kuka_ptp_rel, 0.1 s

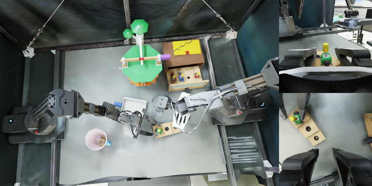R joints 9 -11 32 0 68 34, -47 -196 136, 0 0 -100, 91 -41 0, 28. L joints -1 40 25 27 -64 -11, -95 -95 68, -43 -90 -5, -90 43 0, 38. Camera -184 -12 1019, 28 -1 -96, -9 -100 -1

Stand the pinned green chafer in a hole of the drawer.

R: PTP_REL {A1 0.69, A2 2.09, A3 -2.31, A4 -0.06, A5 0.35, A6 7.54}
L: PTP_REL {A1 0.50, A2 -0.69, A3 1.55, A4 0.39, A5 -1.05, A6 0.32}
L: GRIP(38.3)
